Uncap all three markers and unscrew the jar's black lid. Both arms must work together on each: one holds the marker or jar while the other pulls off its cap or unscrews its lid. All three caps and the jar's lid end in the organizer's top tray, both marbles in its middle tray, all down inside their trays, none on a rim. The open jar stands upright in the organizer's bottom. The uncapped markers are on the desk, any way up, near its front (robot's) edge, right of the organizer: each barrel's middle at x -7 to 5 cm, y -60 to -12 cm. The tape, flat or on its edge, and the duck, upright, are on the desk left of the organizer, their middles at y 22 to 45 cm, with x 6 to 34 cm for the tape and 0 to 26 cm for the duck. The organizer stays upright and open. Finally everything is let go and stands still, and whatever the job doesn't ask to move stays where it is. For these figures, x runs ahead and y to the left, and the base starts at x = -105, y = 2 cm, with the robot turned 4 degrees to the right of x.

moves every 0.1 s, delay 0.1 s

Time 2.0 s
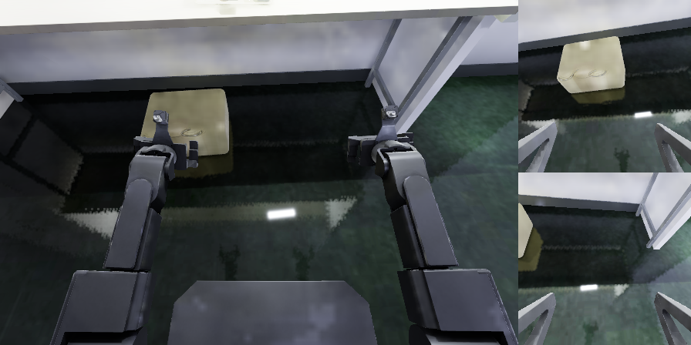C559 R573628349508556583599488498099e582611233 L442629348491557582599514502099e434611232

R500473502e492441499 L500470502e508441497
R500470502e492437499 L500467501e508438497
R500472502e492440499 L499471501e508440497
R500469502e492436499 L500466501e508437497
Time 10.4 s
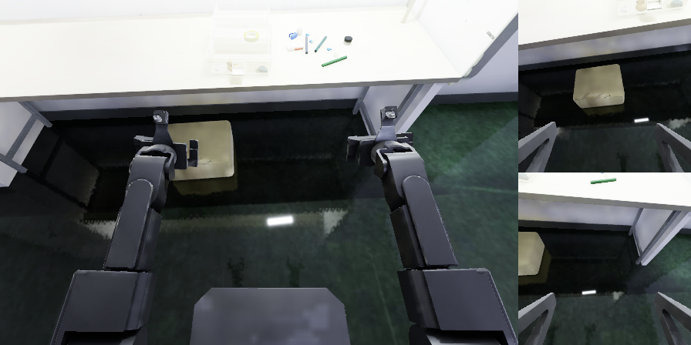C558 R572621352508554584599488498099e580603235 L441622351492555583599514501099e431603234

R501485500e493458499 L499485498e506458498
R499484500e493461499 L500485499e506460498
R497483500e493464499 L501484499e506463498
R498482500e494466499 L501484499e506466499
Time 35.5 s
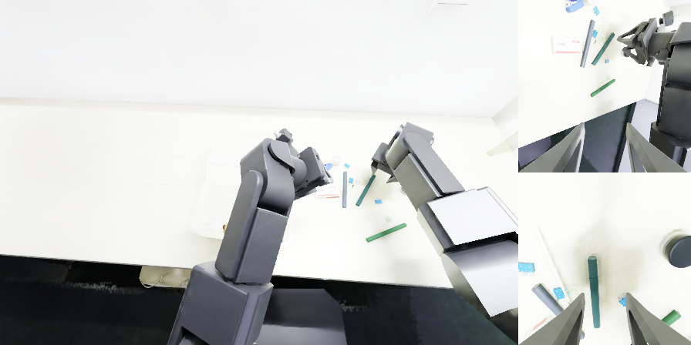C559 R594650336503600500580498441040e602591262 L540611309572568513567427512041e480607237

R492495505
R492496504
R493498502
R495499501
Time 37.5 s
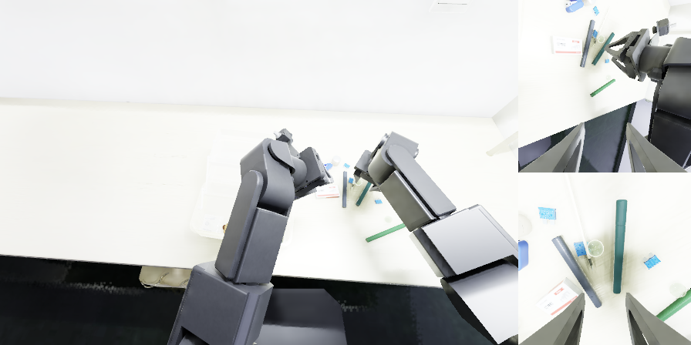C559 R578647328498600503581503441040e602594256 L540611309572568513567427512041e480607237

R509506490498500498500
R509506490498500498500
R507504493
R503501498
R501500500
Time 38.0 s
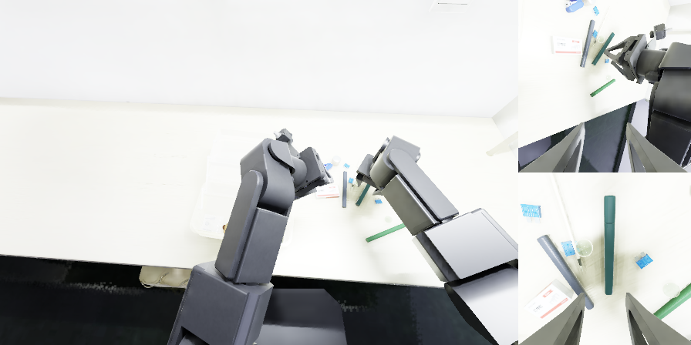C559 R580649325500600501581501441040e603595255 L540611309572568513567427512041e480607237

hold
R503507497
R505514495
R504524493
R502530494e498500500
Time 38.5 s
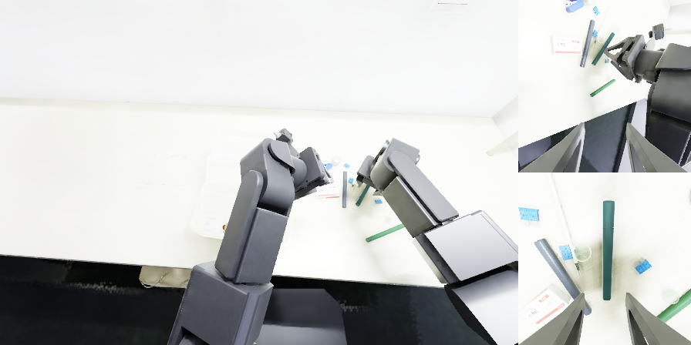C559 R582651326502600503582500442040e603595254 L540611309572568513567427512041e480607237

R498527497497501502500e496499506
R498521501
R499511504
R493502505
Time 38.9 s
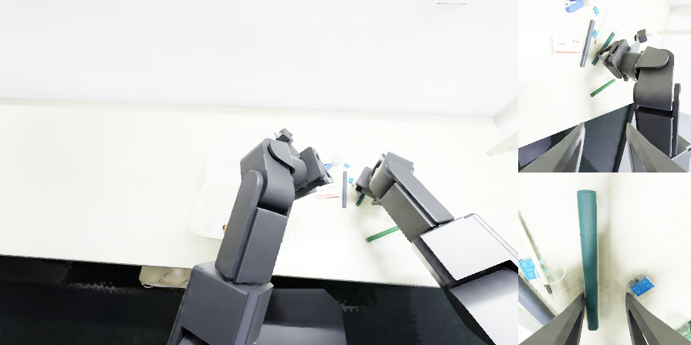C559 R584661323502600501582498443040e602595254 L540611309572568513567427512041e481607237

R493500505
R494500505
R494500505
R494500505
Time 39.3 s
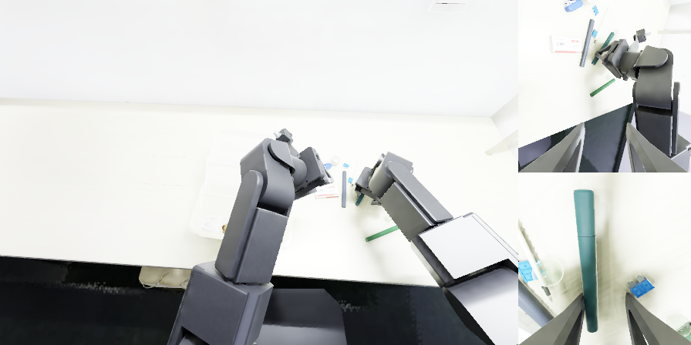C559 R577660323502600500581499441040e594595253 L533611309572568512567427512041e472606237

R494500504
R495500504
R495500504
R495500503
R495500504
R495500504
R495500504
R495500504
R495500504
R495500504
R495497504501501501505
R495493504501501501505
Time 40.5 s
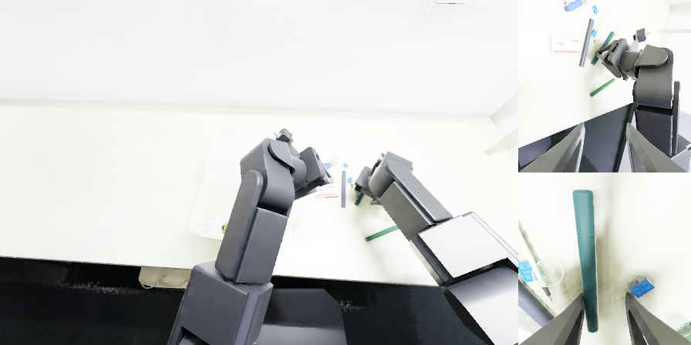C559 R577660323501600500581499441040e594595254 L533611309572568512567427512041e472606237

R493495505501500501505
R490498507
R490500507
R488500507e497497510
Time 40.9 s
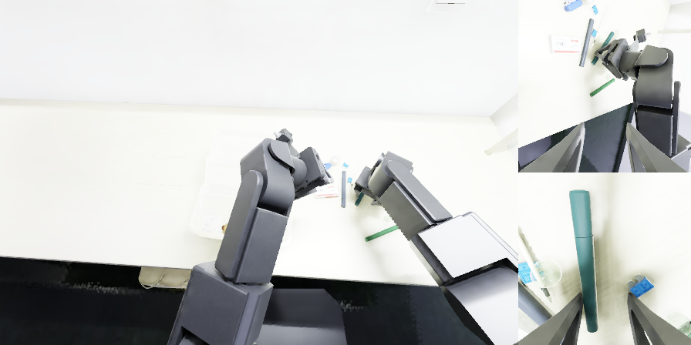C559 R577660323502600500580499440044e594595254 L533611309572568512567427512041e472606237

R488500506e498497509
R500500500500500500500 B500500500
R500500500500500500500
hold
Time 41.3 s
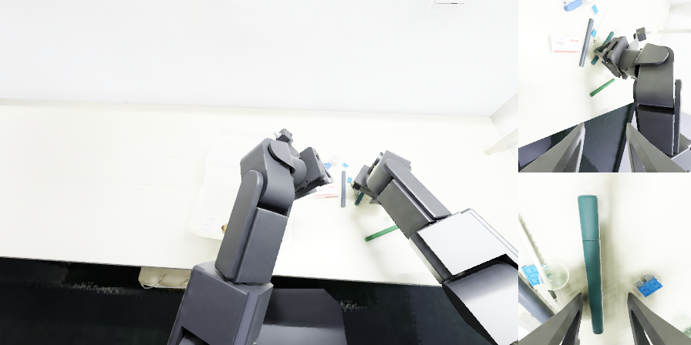C559 R576661324501600501579500439044e594594255 L533611309572568512567427512041e472606237

hold
R499495502
R498492502
R496495504500498501491
R495498506501497501491
R497498506501499501495
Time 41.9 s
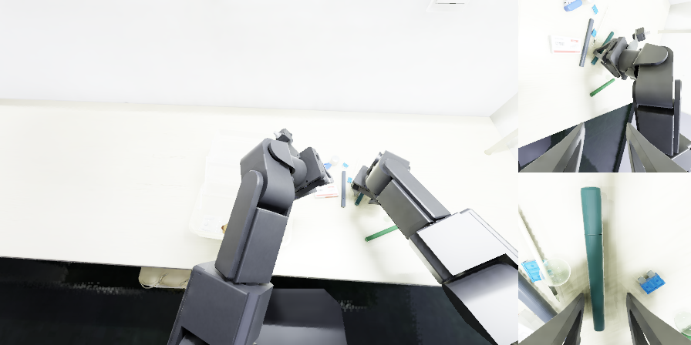C559 R575661324501600501580500440038e594594255 L533611309572568512567427512041e472606237

R498497505
R499496505
R499497505
R499496505
R499497504
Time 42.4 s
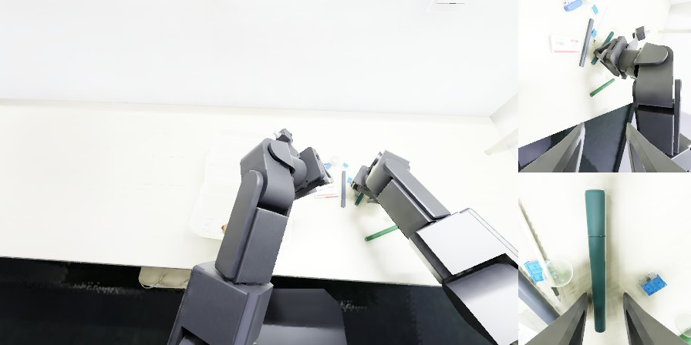C559 R575661324501600501580500441035e594594255 L533611309572568512567427512041e472606237

R499497503
R499498501
hold
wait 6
R499499501500500500465
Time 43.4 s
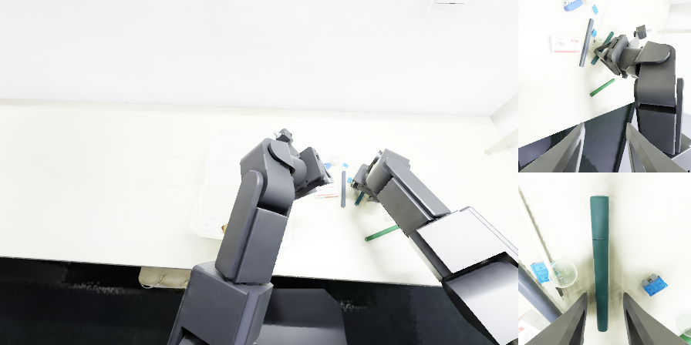C559 R575660325500600501580500441035e594594256 L533611309572568512567427512041e472606237

R499499501500500500465
R499499501500500500478 Le490500506
R499500499500500500490 Le490500506
R500492500500499500490
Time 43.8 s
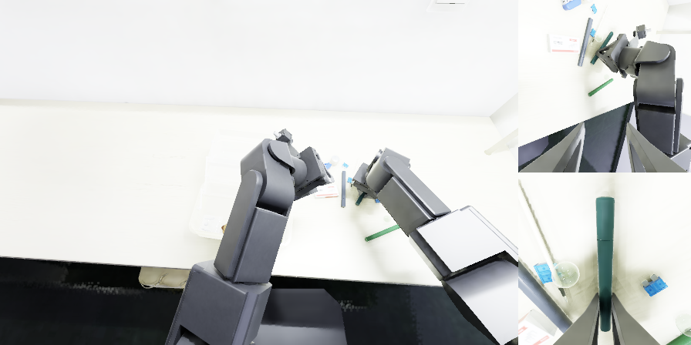C559 R575660326500600502580501441011e594593256 L533611309573567512566426512041e471606238

R500483502500499500490 L502498499
R500467505501498500490 L503497498e485499511
R504454508503497500490e527479510 L502498498e478499514
R496451498506489506490e537478497 L496499501502501502500
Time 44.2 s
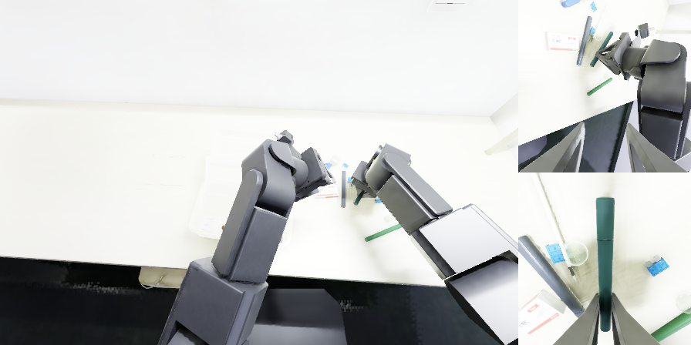C559 R572654324497600498581501441011e596592256 L534611309573567511566426512041e469607240

R486455484507481512490 L498496502
R472460466507475518490 L501496500e483498513
R464467450506472522490 Le477497517
R466464448506472523490e535484462 L496500501502501503500
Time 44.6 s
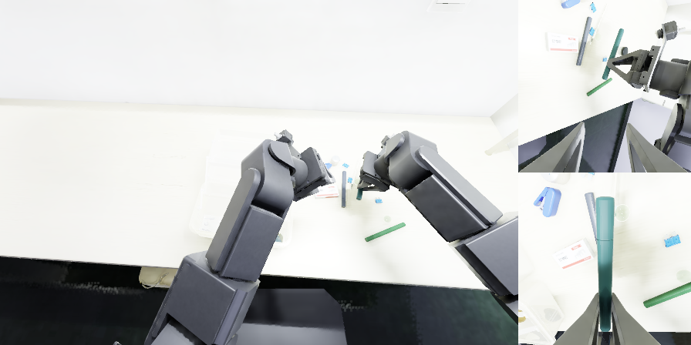C559 R562637318475597503591524466011e608586251 L533611309573567512566426513041e464606243

R469459453507473522490e535478471
R478464459508475516490 L504500497e484496514
R474470460505478517490 L503500497e479495517
R481482469502485512490e516485491 L495501502501501503500
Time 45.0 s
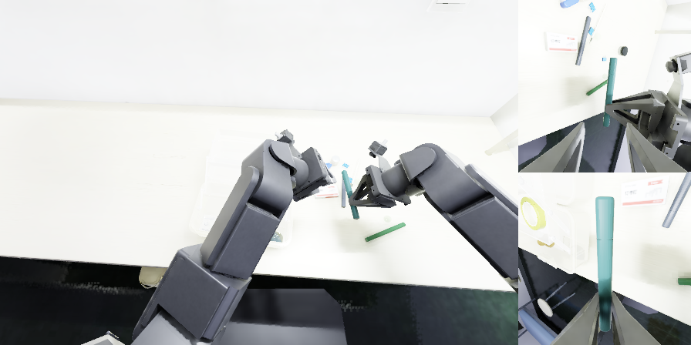C559 R548622302446584496584554504011e619581241 L534611309573567512566426512041e460606246

R492488480502492507490e518481499 L498499501
R505497489501495500490 L507505501
R502496497 L514510503e494495514
R500498499 L521518505e500495515
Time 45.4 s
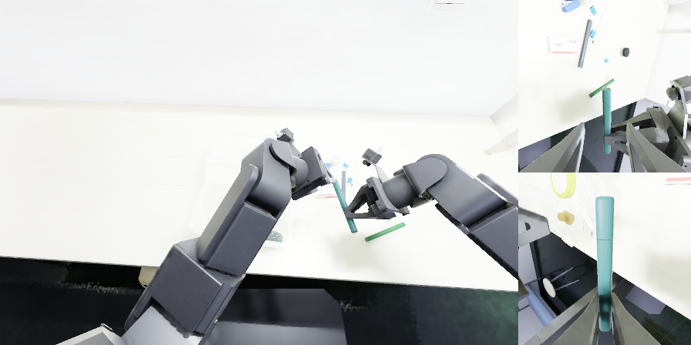C559 R545619294439579490578562513011e623577239 L535610310573567513566425511041e457605249

R500498499e509487509 L522526506499501503500
R501498499e510484510 L519527503497500502500
R507499499501498497490 L519521500495500501500
R504498501 L513512498496500500500e502496509
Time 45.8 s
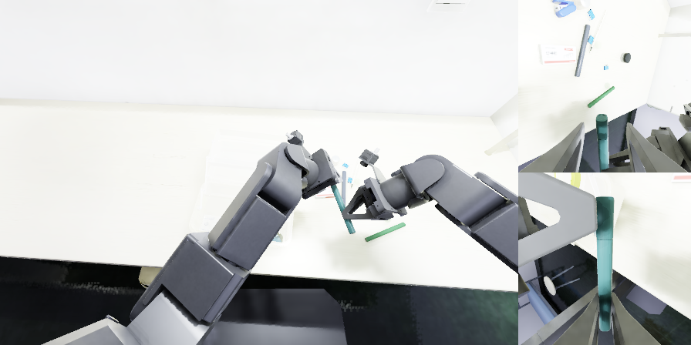C559 R544619294439579490577562515011e624575241 L541617313572568515567426510041e458604252

R498498500 L506508498e497497508
R499499500 L500505500
R499499500 L498506500
L498507500
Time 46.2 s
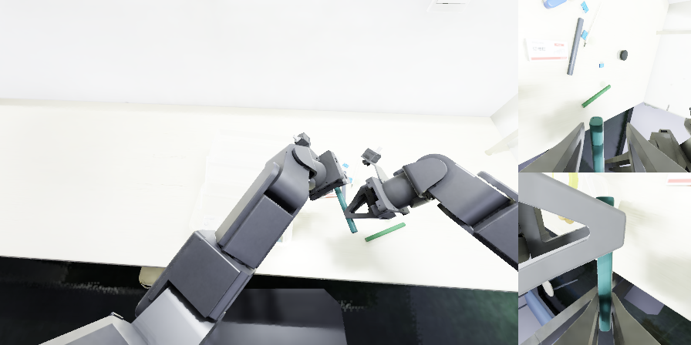C559 R544618294439579490578561515011e625574241 L544617312574566513565425511041e460604253

L498507500
L498506500
L498504500
hold
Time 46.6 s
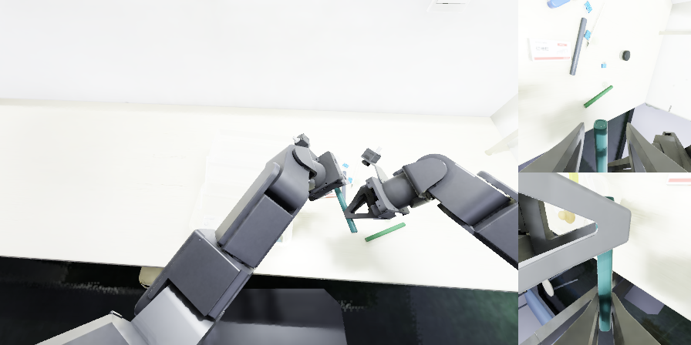C559 R544618294439579490578561515011e625574241 L544619313573567513566426512041e460604254

hold
hold
hold
hold
L500499500500500500460
